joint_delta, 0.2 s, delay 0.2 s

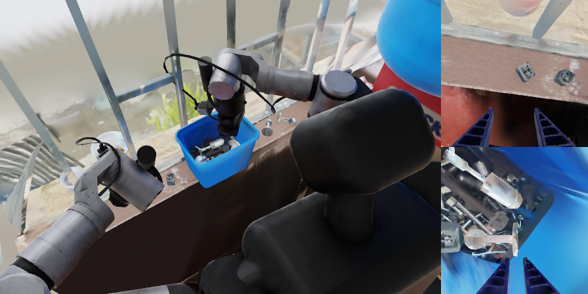R joints -106 -26 71 -53 -88 97 -80, 478 -59 128, 10 -9 -99, 65 -74 14, 16. L joints -80 100 -66 -130 77 63 12, 407 285 155, 53 0 -85, 26 -95 16, 44. Camera -90 274 884, 56 -28 -78, -45 -89 0

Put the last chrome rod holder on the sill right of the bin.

R507492527489481468496499 L500500500500500500500499
